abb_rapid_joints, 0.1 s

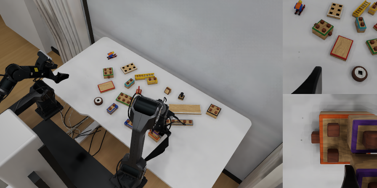R joints 13 106 -45 1 32 15, 263 -229 79, 0 0 -100, -1 -100 0, 42. L joints 1 -2 -25 -6 63 2, 110 286 301, 83 -9 -56, -6 -100 8, 100. Camera -242 -561 1182, 46 40 -79, 66 -75 0
T_ROB_R: MoveAbsJ [13.1,105.7,-44.7,1.0,32.0,14.8], vmax, fine, tool0;
T_ROB_R: g_MoveTo 42.2;
T_ROB_L: MoveAbsJ [1.0,-2.1,-24.5,-6.2,63.2,1.8], vmax, fine, tool0;
T_ROB_L: g_MoveTo 99.8;

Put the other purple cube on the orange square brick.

T_ROB_R: MoveAbsJ [13.4,107.0,-43.8,0.9,29.7,15.3], vmax, fine, tool0;
T_ROB_R: g_MoveTo 0.0;
